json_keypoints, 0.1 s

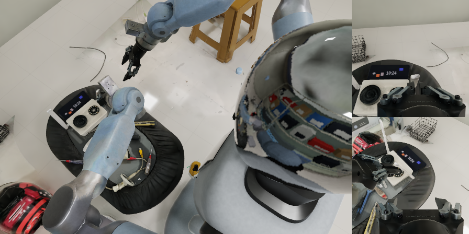R 600 -189 196, 40 40 -82, 71 -70 0, 80. L 639 -75 143, 73 -9 -67, -13 -99 -1, 10. Camera 78 179 1030, 25 -35 -90, -81 -58 0
{"right": {"points": [552.3, -237.5, 295.2, 564.7, -154.1, 196.2, 635.6, -224.5, 196.3]}, "left": {"points": [550.4, -63.8, 223.4, 636.6, -89.9, 142.7, 640.6, -59.8, 142.9]}}

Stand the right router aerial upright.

{"right": {"points": [552.4, -237.5, 295.3, 564.6, -154.1, 196.2, 635.8, -224.7, 196.3]}, "left": {"points": [578.0, -66.6, 234.8, 664.6, -91.4, 154.2, 668.1, -62.6, 154.3]}}
